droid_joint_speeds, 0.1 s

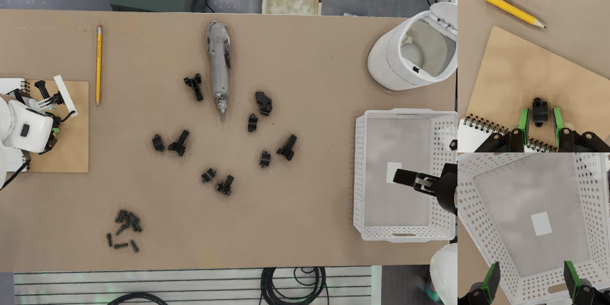R joints 2 -13 -4 -137 -1 125 18, 461 -429 127, 0 0 -100, -30 -95 0, 83. L joints -8 16 2 -117 -1 133 60, 587 354 21, 0 -1 -100, -89 -45 0, 31. Camera 557 -4 803, -5 -6 -100, 0 -100 6

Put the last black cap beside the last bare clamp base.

[0.00, 0.00, 0.00, 0.00, 0.00, 0.00, 0.00, 0.00, 0.00, 0.00, 0.00, -0.03, 0.00, 0.03, -0.01, 0.66]
